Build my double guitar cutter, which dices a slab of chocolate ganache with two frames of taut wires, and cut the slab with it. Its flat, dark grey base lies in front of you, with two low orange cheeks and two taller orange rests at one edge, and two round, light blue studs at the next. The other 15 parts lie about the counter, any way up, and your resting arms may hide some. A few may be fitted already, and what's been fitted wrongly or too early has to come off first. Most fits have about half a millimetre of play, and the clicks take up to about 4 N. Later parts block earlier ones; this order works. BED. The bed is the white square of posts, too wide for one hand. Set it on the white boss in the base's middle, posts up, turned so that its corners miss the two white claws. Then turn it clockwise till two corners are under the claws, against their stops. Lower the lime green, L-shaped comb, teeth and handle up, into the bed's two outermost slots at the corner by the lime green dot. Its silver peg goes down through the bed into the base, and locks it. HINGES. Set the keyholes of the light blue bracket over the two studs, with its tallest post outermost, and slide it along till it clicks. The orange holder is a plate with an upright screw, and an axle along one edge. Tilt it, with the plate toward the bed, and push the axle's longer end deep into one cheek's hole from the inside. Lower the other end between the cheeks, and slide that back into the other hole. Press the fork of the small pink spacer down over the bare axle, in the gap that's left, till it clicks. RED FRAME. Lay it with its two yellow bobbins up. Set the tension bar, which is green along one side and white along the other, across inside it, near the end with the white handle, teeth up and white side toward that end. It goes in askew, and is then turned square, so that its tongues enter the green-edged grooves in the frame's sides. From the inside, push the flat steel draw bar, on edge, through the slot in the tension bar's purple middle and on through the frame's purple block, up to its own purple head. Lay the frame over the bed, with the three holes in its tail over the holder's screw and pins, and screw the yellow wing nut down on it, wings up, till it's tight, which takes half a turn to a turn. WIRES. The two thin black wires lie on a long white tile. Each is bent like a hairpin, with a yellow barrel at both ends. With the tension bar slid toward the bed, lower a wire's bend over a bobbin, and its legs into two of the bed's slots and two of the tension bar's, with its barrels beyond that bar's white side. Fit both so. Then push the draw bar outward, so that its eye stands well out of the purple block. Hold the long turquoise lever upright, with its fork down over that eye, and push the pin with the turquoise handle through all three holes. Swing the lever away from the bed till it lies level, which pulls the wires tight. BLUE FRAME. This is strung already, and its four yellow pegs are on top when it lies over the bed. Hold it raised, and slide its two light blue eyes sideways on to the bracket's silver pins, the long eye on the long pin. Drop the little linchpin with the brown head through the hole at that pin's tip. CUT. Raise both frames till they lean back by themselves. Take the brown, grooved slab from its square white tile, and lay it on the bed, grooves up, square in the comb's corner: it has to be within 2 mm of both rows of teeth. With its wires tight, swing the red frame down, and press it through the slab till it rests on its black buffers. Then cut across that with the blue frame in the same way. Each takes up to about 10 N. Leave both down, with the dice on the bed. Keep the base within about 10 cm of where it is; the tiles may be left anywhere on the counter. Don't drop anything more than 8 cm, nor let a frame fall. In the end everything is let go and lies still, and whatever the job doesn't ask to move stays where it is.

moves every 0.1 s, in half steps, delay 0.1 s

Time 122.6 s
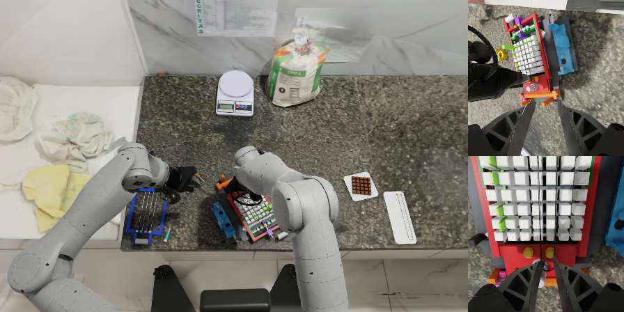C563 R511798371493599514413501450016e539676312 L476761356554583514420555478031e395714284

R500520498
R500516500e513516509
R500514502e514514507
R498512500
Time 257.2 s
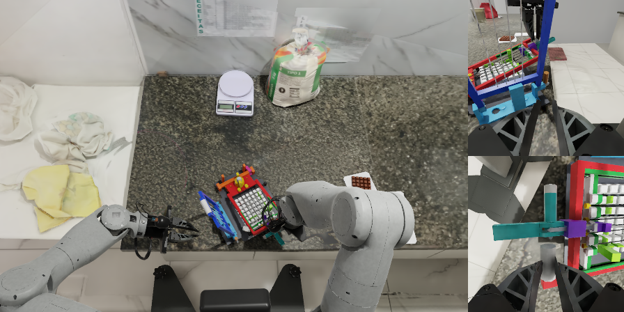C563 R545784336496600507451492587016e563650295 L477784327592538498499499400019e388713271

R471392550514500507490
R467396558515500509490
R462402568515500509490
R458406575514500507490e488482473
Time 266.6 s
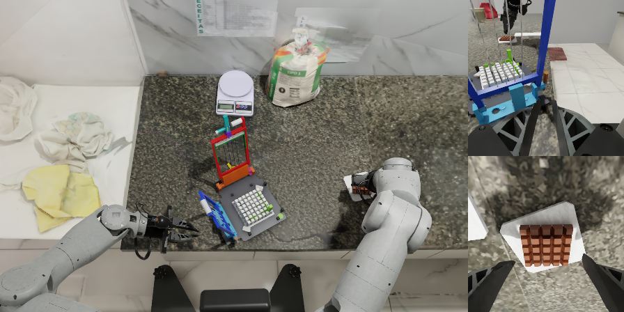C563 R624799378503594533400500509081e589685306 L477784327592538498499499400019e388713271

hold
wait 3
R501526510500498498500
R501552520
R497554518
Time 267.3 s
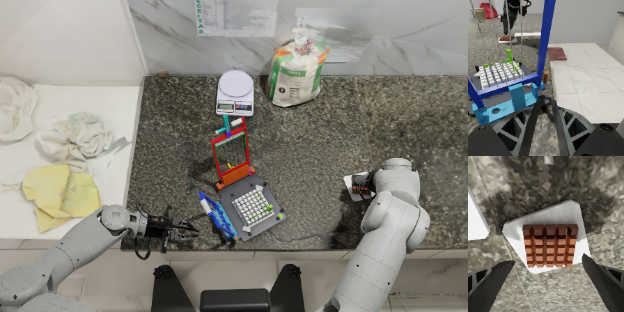C563 R625803380504594534400501509081e588688307 L477784327592538498499499400019e388713271

R497542514
R496522508500500500480
R494508502500500500480
R496500502502500500488
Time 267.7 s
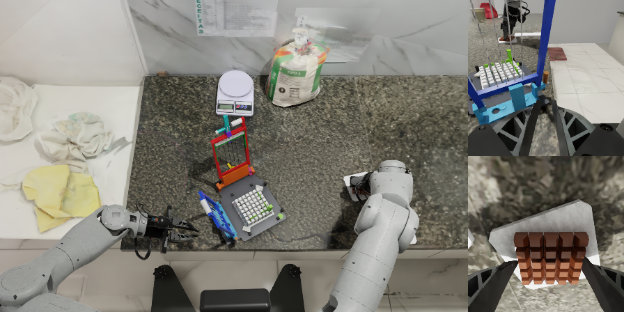C563 R625809381504594534400501509068e588695309 L477784327592538498499499400019e388713271

R496500502500500502494
R496500502500500502494
R498500502500500500494
R498500500500500500504
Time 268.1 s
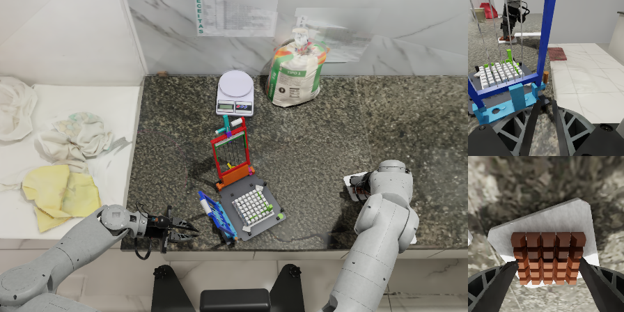C563 R624809382503594534400500509068e588695309 L477784327592538498499499400019e388713271

hold
R500478500
R500454498
R507436484500494500500
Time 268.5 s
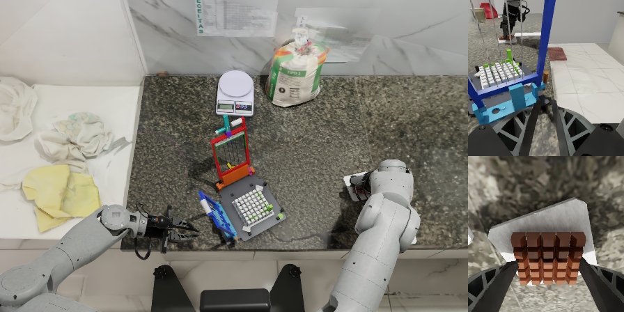C563 R624804381503594534400500509068e588691308 L477784327592538498499499400019e388713271

R510432467500488500500
R482452475500488500500
R447472489500490500500
R434484498500490500500
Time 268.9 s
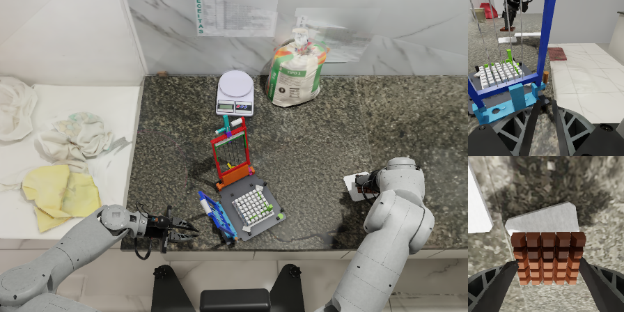C563 R620795377500594534400500501068e587680306 L477784327592538498499499400019e388713271

R436488500500492500500
R430492502500492500500
R426492504500492500500
R428494504500492500500
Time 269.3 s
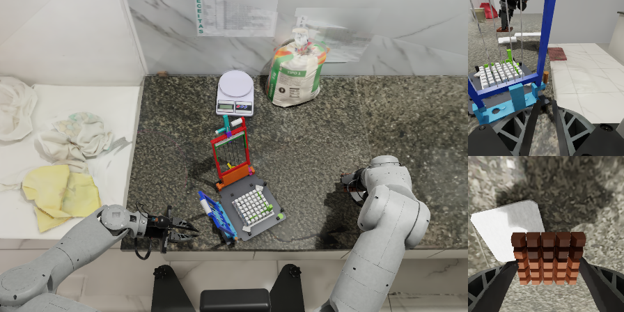C563 R606793378499594534400500495068e582674306 L477784327592538498499499400019e388713271

R426494506500492500500
R426494504500492500500
R426494504500492500500
R426494504500492500500
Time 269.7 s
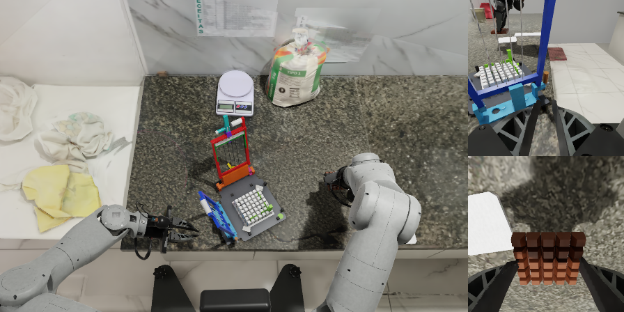C563 R592792379497594534400501490068e575670307 L477784327592538498499499400019e388713271

R428494506500492500500
R428492506500492500500
R428494504500492500500
R428494504500492500500
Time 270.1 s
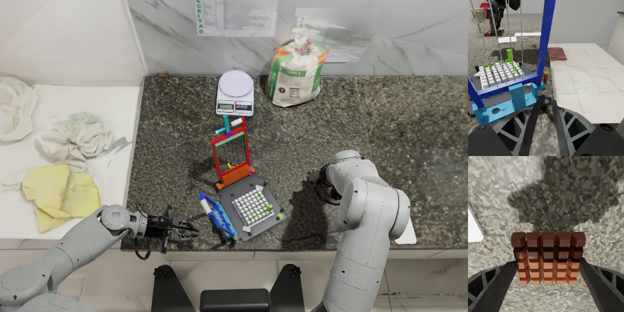C563 R578790380495594534401501485068e569668307 L477784327592538498499499400019e388713271

R428494502500492500500
R426494500500490500500
R430496498498490500500
R430496494498490500500
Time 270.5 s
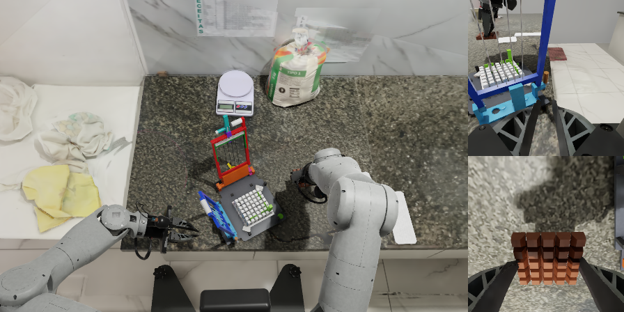C563 R563790380493594533402500479068e563666308 L477784327592538498499499400019e388713271

R429496488500490500500
R433498486500490500500
R435500480500488500500
R432500476500488500500
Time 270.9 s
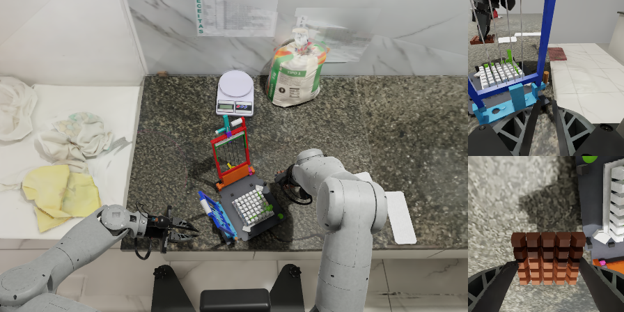C563 R548789377491594532404500471068e557664307 L477784327592538498499499400019e388713271

R438500476500488500500
R440500472500488500500
R440502466500486500500
R444502467500488500500
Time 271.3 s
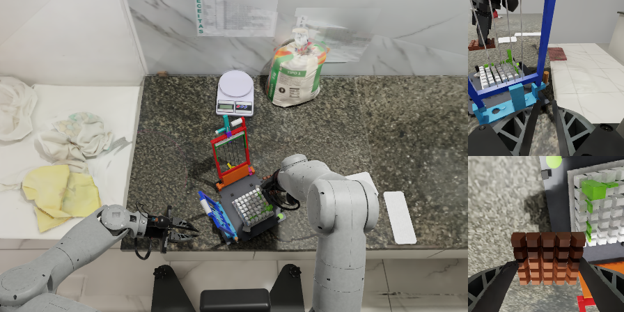C563 R537789372488594532407500464068e552662306 L477784327592538498499499400019e388713271

R446502467500488500500
R442502463500486500500
R446502465500488500500
R456504471500490500500
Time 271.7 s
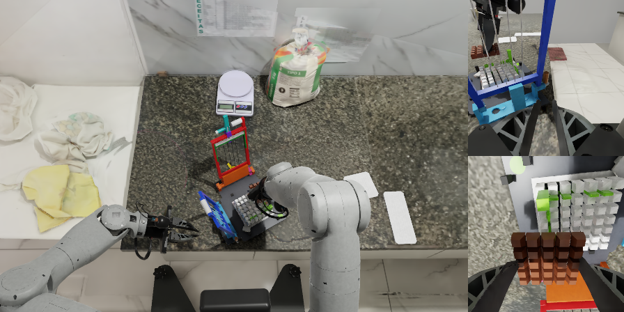C563 R526790365485594531410500456068e548660305 L477784327592538498499499400019e388713271

R464508474500492500500
R473508478500492500500
R479508481500494500500
R483506487
